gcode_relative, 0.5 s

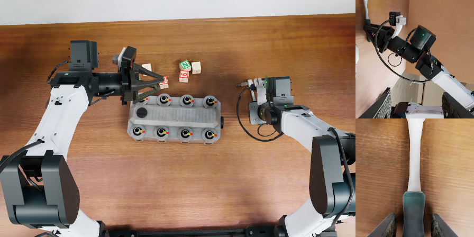R 387 -229 15, 45 5 -89, 11 -99 0, 31. L 374 77 239, 9 -97 -21, 10 -20 97, 41. Camera 34 25 892, 35 0 -94, -3 -100 -1

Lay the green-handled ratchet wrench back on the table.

T1 G91 G1 X0.0 Y1.0 Z29.8 A-0.3 B0.3 C0.0 S38.5
T2 G91 G1 X0.0 Y0.0 Z0.0 A0.0 B0.0 C0.0 S41.8
